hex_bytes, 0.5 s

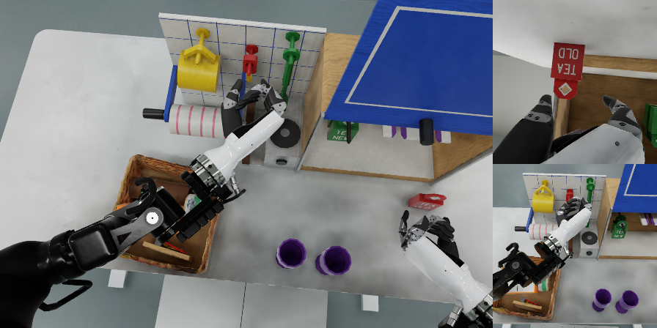R 341 680 130, 27 42 87, -96 11 25, 58, tips -3 129 205, 0 189 209, -20 118 166, -41 124 160, -62 131 156. L 13 541 327, -3 7 100, 100 2 3, 30, tips 13 119 201, 14 168 216, 27 115 170, 49 119 164, 70 124 158. Camera 757, 1 95 32, 100 -1 0

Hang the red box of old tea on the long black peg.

86479289B83282084B4F5800800800800800800800800800800800800800800800800800800800800800A05800800800800800800800800800800800800800800800
